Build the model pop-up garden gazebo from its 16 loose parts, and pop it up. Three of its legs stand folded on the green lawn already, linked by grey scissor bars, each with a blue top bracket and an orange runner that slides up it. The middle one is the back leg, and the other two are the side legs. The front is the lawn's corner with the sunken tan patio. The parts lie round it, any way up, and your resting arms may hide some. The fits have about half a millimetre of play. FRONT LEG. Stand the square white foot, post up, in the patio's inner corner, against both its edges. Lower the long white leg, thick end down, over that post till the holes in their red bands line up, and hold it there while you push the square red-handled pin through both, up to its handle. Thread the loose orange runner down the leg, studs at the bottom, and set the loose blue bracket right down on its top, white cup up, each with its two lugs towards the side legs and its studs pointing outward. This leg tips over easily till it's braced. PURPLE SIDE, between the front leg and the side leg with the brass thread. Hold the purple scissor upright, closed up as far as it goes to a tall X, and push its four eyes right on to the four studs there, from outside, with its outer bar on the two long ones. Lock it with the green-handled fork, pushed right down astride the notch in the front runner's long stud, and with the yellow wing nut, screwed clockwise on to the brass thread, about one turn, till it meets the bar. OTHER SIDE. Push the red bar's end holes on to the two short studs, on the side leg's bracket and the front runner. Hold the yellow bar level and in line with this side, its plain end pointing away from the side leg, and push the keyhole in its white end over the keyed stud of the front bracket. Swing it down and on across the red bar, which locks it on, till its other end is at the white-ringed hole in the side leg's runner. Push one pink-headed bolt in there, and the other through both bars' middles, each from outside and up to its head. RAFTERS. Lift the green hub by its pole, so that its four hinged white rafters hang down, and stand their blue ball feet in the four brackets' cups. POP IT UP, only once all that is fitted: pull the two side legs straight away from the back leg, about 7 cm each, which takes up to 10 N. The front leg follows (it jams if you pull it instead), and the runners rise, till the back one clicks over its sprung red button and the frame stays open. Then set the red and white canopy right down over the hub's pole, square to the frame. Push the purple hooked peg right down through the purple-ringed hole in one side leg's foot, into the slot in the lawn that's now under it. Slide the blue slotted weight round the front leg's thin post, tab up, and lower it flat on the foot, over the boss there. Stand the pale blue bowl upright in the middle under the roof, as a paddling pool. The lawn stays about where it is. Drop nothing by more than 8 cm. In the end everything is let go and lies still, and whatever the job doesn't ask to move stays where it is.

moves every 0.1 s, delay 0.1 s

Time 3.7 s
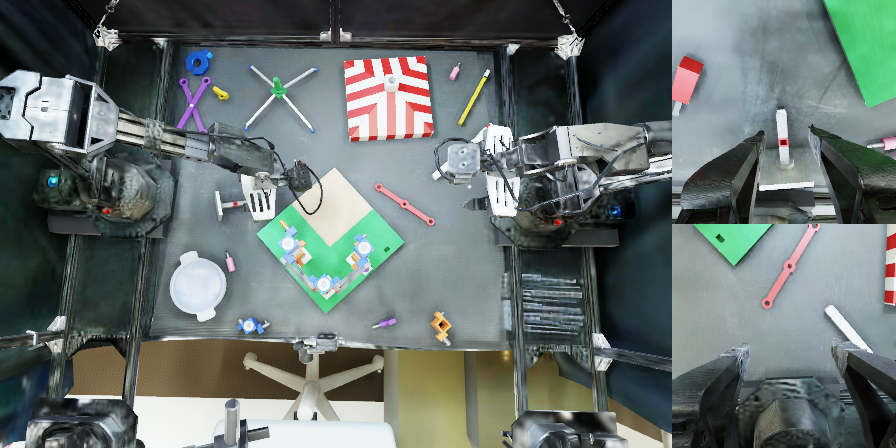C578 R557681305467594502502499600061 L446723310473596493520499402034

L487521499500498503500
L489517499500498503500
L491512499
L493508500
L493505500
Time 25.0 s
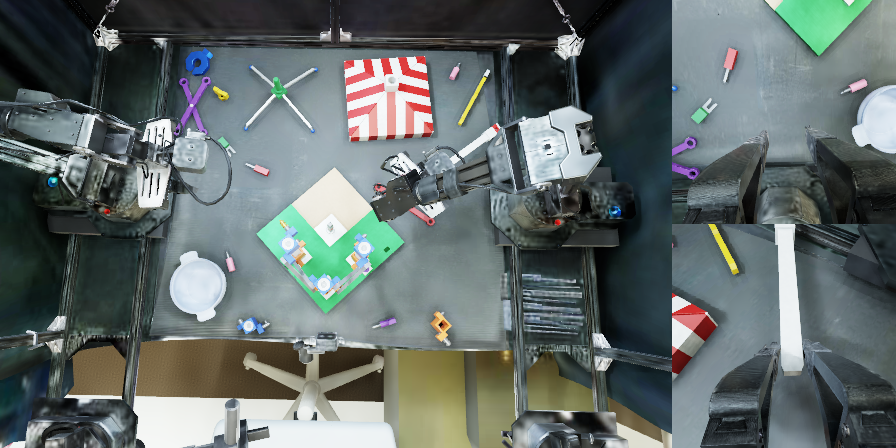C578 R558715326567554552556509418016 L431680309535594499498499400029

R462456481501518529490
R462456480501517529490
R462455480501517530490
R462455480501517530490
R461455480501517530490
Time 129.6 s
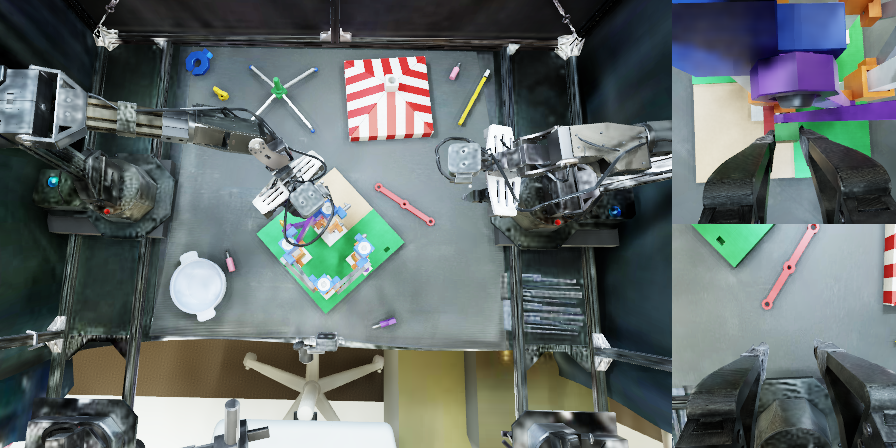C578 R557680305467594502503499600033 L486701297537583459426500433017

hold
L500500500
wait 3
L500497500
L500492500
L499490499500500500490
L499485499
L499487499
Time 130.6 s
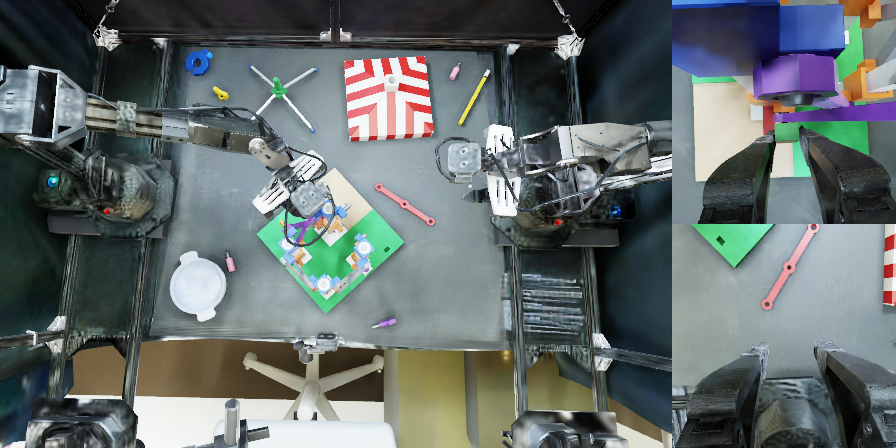C578 R557680305467594502503499600033 L485700297536584459426499432017

L501490500
L501493500
L501493500
L500493501
L500494500
L500495500
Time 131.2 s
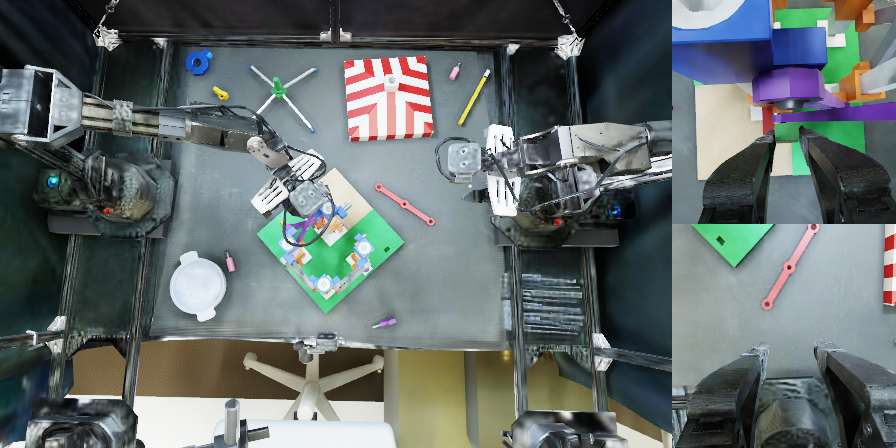C578 R557680305467594502503499600033 L485698297536584459426499433017

L500497500
hold
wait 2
L500503500501501501490
L501506500
L501507500
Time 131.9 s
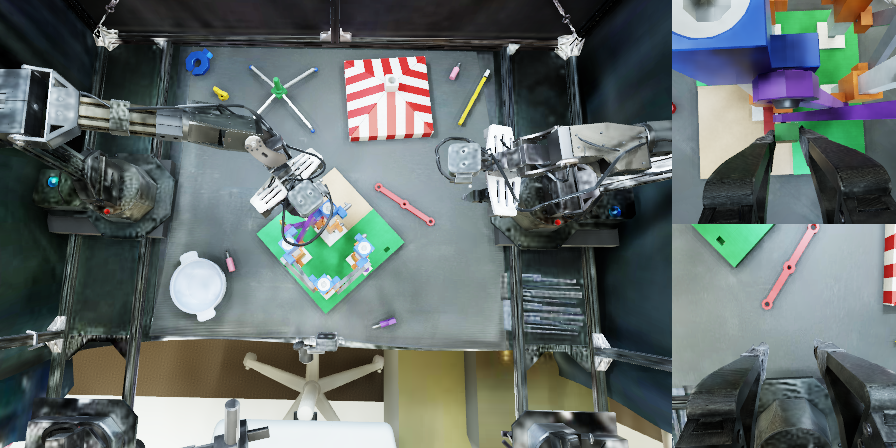C578 R557680305467594502503499600033 L485697297537584459426500433017

L500507500
L500507500
L500507499
L501506500
L500507501
L500504500
L499503500
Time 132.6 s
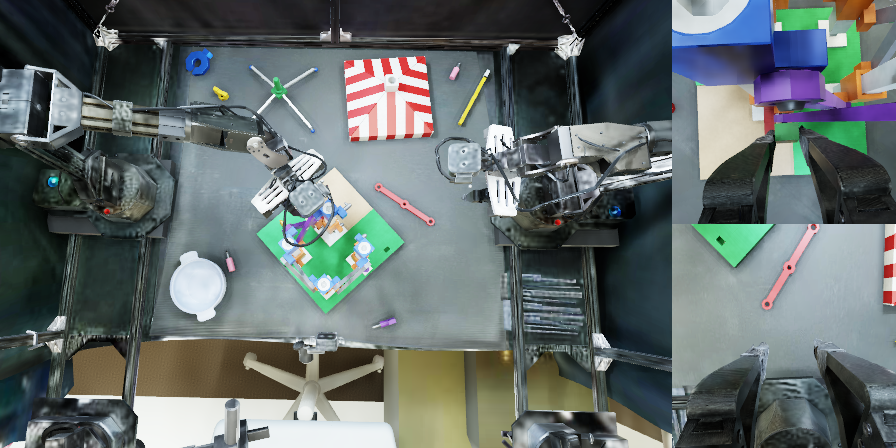C578 R557680305467594502503499600033 L486698297536584460426500433017

L499503500
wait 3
L499502500
L500503500
L499504500
L498505500
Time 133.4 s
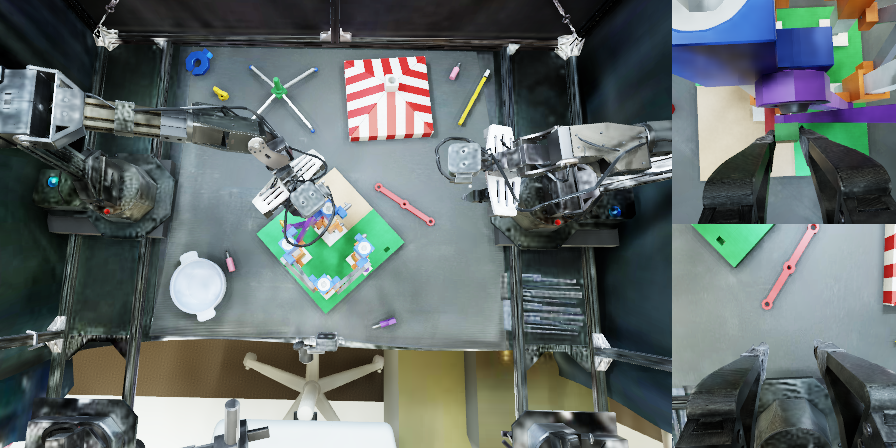C578 R557680305467594502503499600033 L486699297536584460426500433017

L498505500500501500490
L498505500
L499505500
L499506500
L498508500
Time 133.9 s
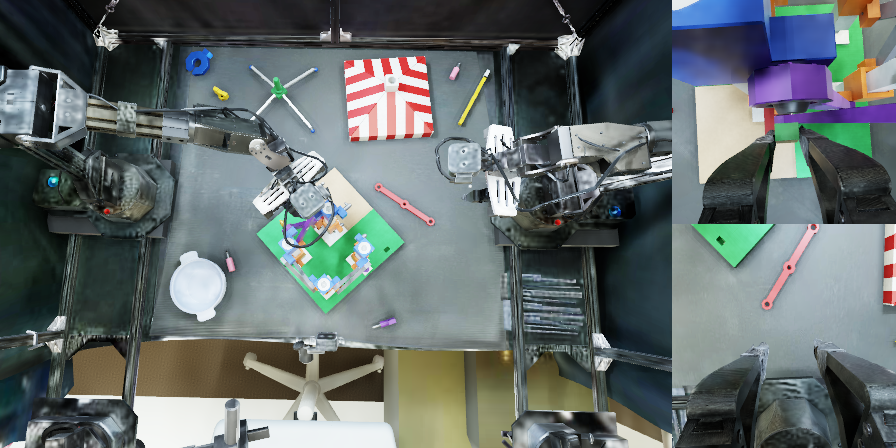C578 R557680305467594502503499600033 L486700297537584459425501434017

L500500500
hold
L500499500
hold
L501499501
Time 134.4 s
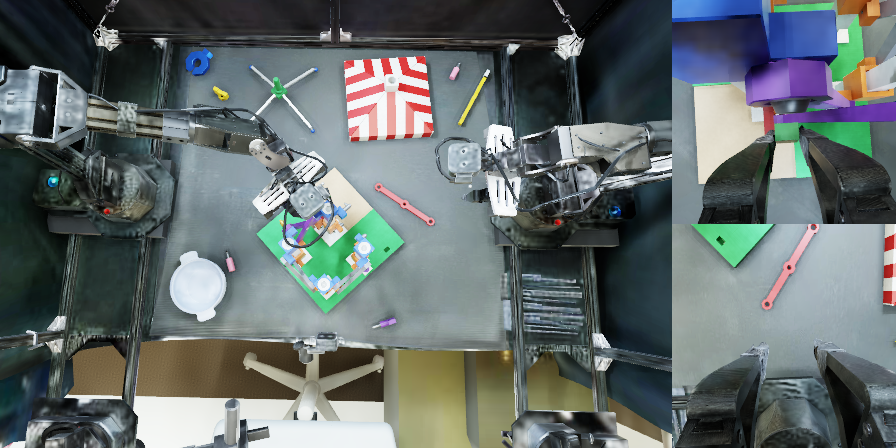C578 R557680305467594502503499600033 L486701297536584459425501434017

L501498502500499499490
L502498501
L502498501
L501501501
L501504501
L501506501
L500500500
L500500500
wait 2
L500498500
L500496500
L500494500
L501492500
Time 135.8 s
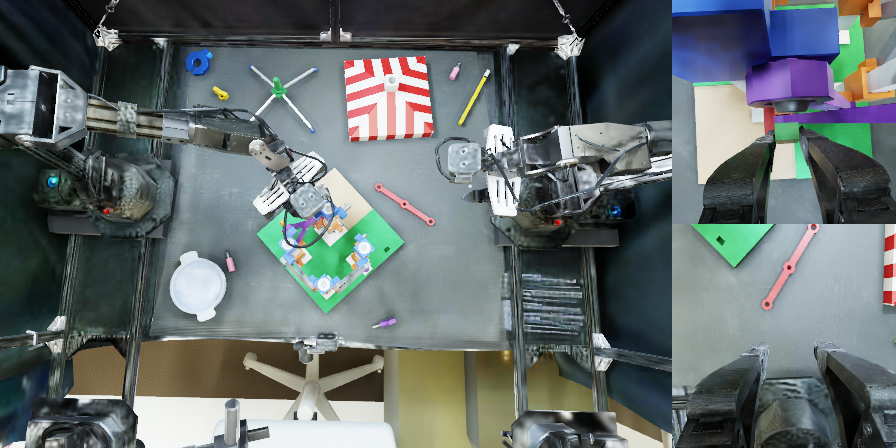C578 R557680305467594502503499600033 L486701297537584459425501434017

L499488500
L499484501
L500485501
L502487501
L502491501
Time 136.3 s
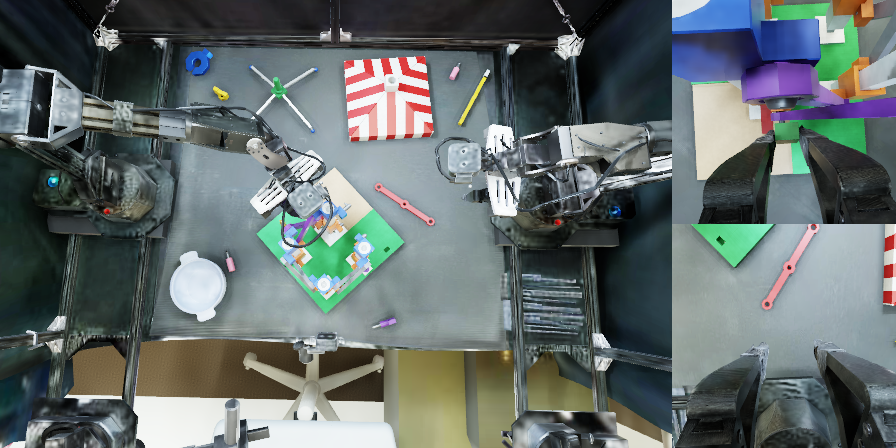C578 R557680305467594502503499600033 L485699297536584459425500434017

L502492501
L502491501
L502492501
L502493500
L501496501
L501498501
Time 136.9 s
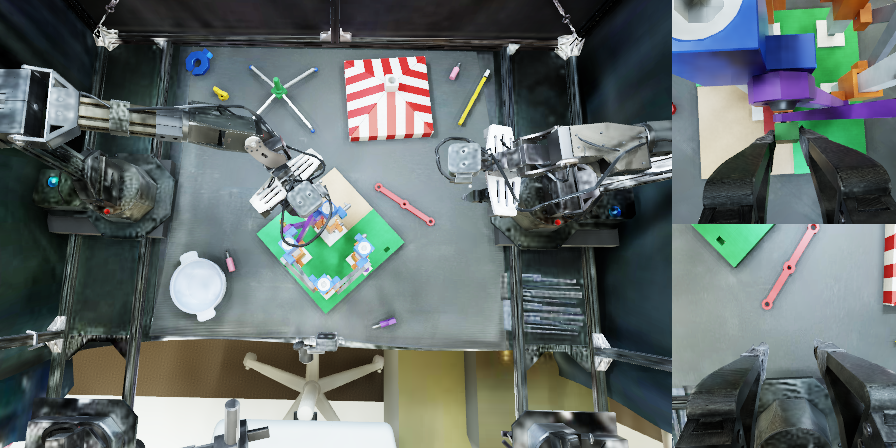C578 R557680305467594502503499600033 L485697297537584460425501434017

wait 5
L499503500
L500505501500500501490
L500507501
L499509501500501502490
L500508501
L500506501
L500505501
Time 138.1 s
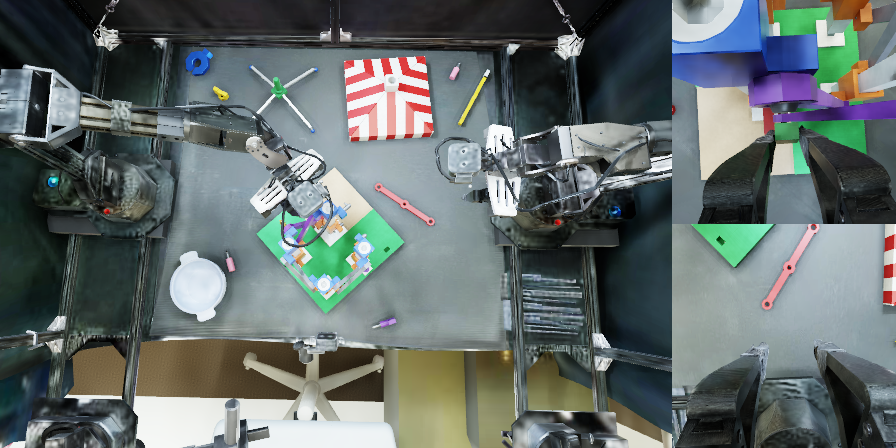C578 R557680305467594502503499600033 L485698297536584459425500434017

L500505502
L500504502
L499504501
L500502501
L499502500
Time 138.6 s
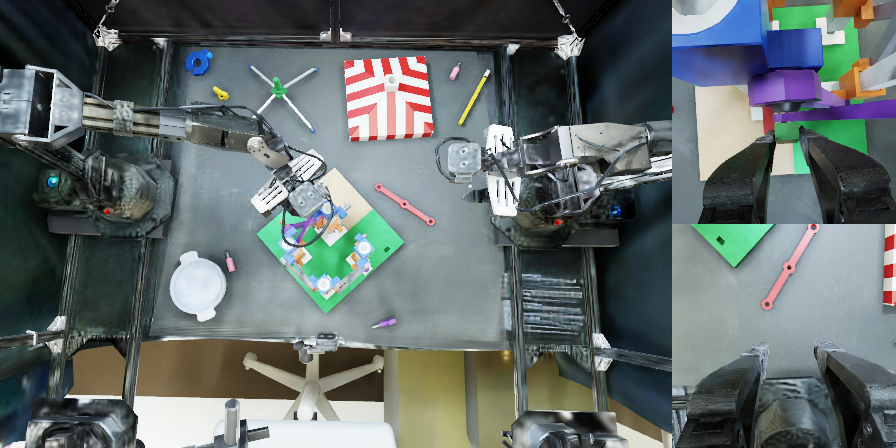C578 R557680305467594502503499600033 L485698297536584459425500434017

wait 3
L501501500494499494490
L501501500488499489490
L500502501484498486490
L499499500483497486490
L499498500488497491490
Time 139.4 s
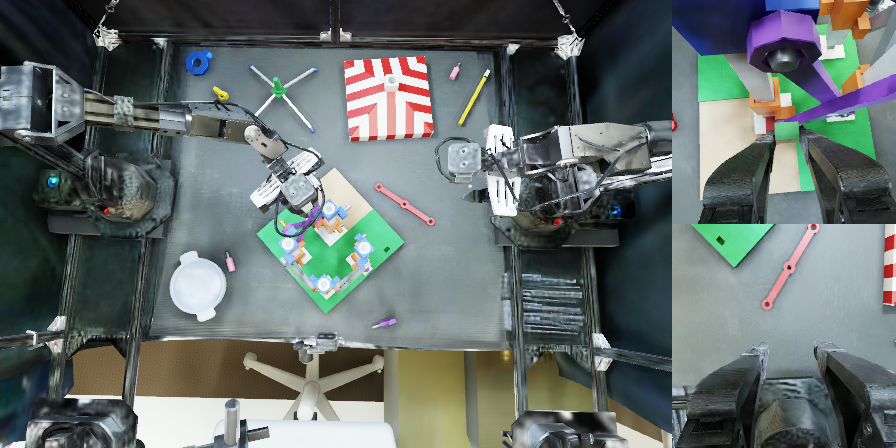C578 R557680305467594502503499600033 L486700297545573448423502436017

L498498499493497497490
L497499498497498500490
L497499499
L497500498
L497500498
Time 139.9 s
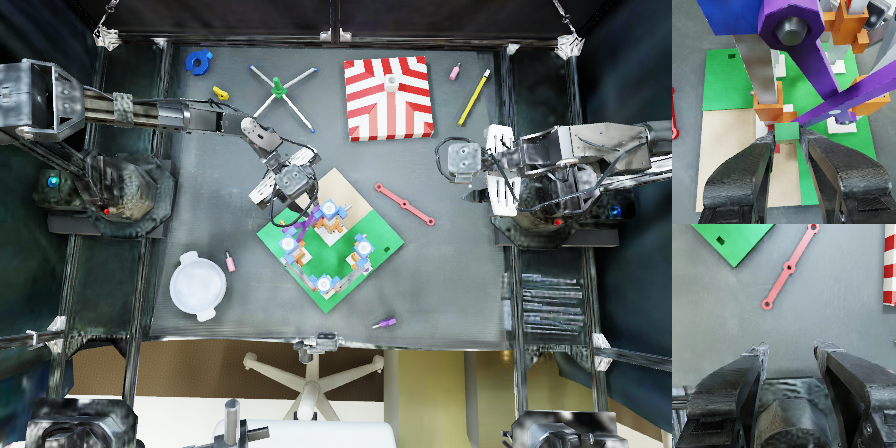C578 R557680305467594502503499600033 L487699297550566444425501434017

L497500498
L498499500
hold
hold
hold
